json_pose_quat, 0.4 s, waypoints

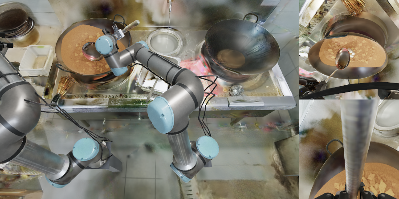R 630 205 356, 79 6 -61, -51 -48 -71, 15. L 451 645 515, 51 -56 -65, 74 67 0, 88. Camera -169 -5 1086, 46 -1 -89, -2 -100 1
{"right": {"position": [0.630, 0.205, 0.356], "rotation": [0.249, -0.779, 0.443, -0.367], "gripper": 0.015}, "left": {"position": [0.451, 0.645, 0.515], "rotation": [0.383, 0.367, 0.830, -0.170], "gripper": 0.088}}

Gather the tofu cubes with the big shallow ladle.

{"right": {"position": [0.635, 0.194, 0.408], "rotation": [0.251, -0.781, 0.442, -0.363], "gripper": 0.000}, "left": {"position": [0.450, 0.645, 0.515]}}
